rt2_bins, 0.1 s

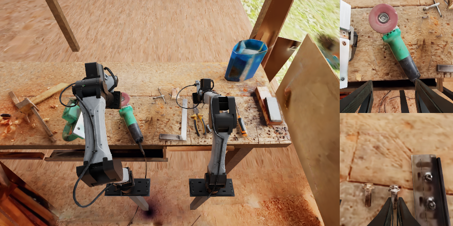R 539 -176 14, 61 10 -79, 16 -99 0, 8. L 278 243 300, 45 1 -89, -1 -100 -1, 51. Camera -184 4 918, 56 0 -83, 0 -100 1

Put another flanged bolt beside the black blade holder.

0 128 128 127 128 128 128 190 128 128 128 128 128 128 122
